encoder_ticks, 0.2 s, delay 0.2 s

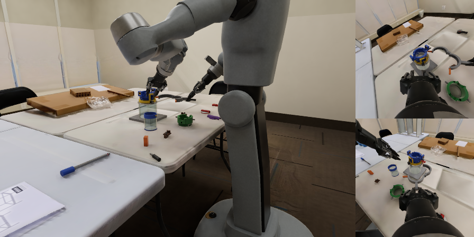R joints -14 18 -75 138 71 -14 41, 330 -113 113, 59 38 -71, 54 -84 0, 12. L joints 20 -33 48 -130 -86 41 -54, 439 80 150, 63 -25 -73, -58 -79 -23, 33. Camera -246 975 371, 49 -82 -29, -86 -51 0
1887,2258,1199,3613,2859,1889,2512,12,2272,1668,2589,574,1066,2515,1434,33

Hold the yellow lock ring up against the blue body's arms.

1887,2258,1199,3613,2859,1889,2512,0,2229,1620,2586,611,926,2514,1369,34
